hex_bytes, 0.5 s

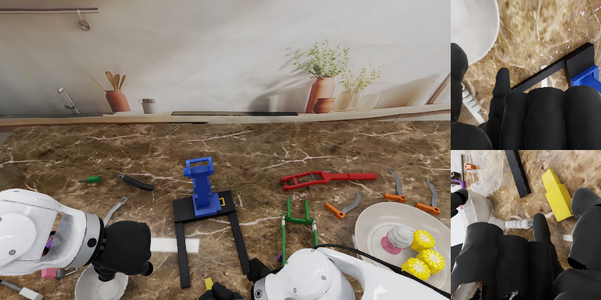R -21 598 147, -14 91 40, 94 -1 35, 37, tips -3 -124 203, 11 -169 194, -25 -133 94, -8 -135 88, 8 -125 80. L -202 544 190, -29 94 -18, 80 34 49, 38, tips -16 124 202, -3 169 194, -23 131 94, -13 128 84, 4 124 76. Camera 625, 0 73 69, 100 0 0

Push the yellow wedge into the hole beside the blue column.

7FA7FB825800800800A2B800800800800800800800800800800800800800800800800800800800800800934800800800800800800800800800800800800800800800
